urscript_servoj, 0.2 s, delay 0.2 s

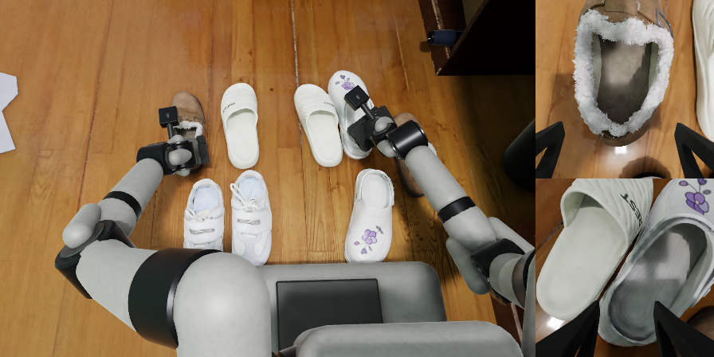R joints -9 19 -23 -91 -4 48 -20, 549 -128 114, 53 22 -82, 58 -80 16, 44. L joints -29 43 -48 -68 77 23 15, 498 318 90, 50 1 -86, 14 -99 7, 89. Camera 50 128 988, 38 -2 -92, -3 -100 1
servoj([-0.1630, 0.3379, -0.4006, -1.5954, -0.0755, 0.8384, -0.3427]) # right
rq_move(131) # right
servoj([-0.5015, 0.7474, -0.8356, -1.1862, 1.3488, 0.3932, 0.2583]) # left
rq_move(3) # left

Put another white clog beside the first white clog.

servoj([0.0196, 0.0416, -0.1591, -1.5944, 0.0143, 0.8159, -0.0413]) # right
rq_move(129) # right
rq_move(0) # left
